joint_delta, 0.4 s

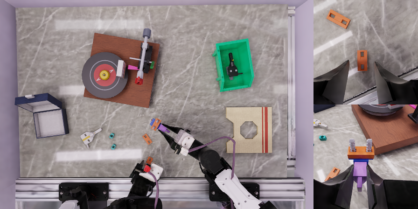R joints 38 96 20 68 -21 -1, 269 -17 98, 51 85 -12, 86 -51 -2, 20. L joints -81 79 36 -18 -35 -45, 117 42 44, 63 -31 -71, -45 -89 -1, 44. Camera 359 1 856, 0 1 -100, 0 -100 -1

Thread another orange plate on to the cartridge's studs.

R500500500500500500480 L500507494513495499501
